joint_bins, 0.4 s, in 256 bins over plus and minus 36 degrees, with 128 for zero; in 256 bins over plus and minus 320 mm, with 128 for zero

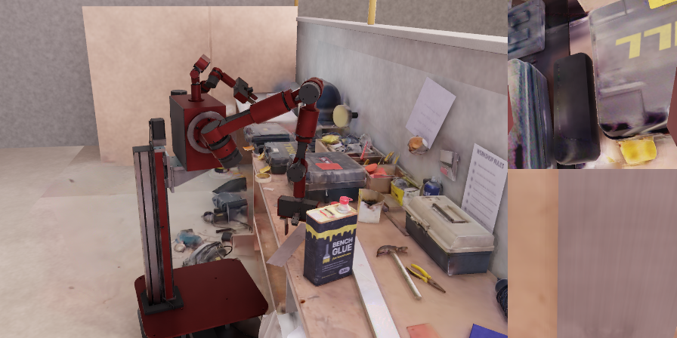R joints 30 58 74 124 2 -8 96, 305 -487 47, 0 1 -100, -73 69 1, 85. L joints 2 31 -40 -130 -66 99 -30, 497 496 383, 78 0 -62, -31 -86 -39, 52. Torso joints 569. Base. Head -20 38. Camera -418 -1911 901, 33 88 -34, 94 -35 0

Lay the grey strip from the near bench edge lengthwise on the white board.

129 123 123 137 121 120 145 232 128 128 128 128 128 128 128 141 128 128 128 128 128 128
